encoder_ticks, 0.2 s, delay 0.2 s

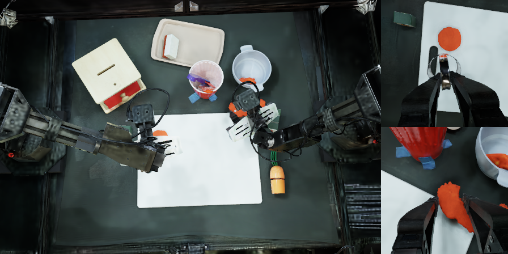R joints 13 8 49 -71 48 133, 72 -144 43, 64 32 -69, 48 -88 3, 33. L joints -16 11 9 16 78 -122, -56 102 132, 30 6 -95, 17 -99 0, 11. Camera -227 -4 1053, 24 0 -97, -4 -100 -1
2201,2138,2606,1237,2596,3563,33,1860,2170,2145,2225,2936,664,11

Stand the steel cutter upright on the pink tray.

2167,2014,2606,1320,2547,3318,23,1973,2134,2134,2248,2925,826,0
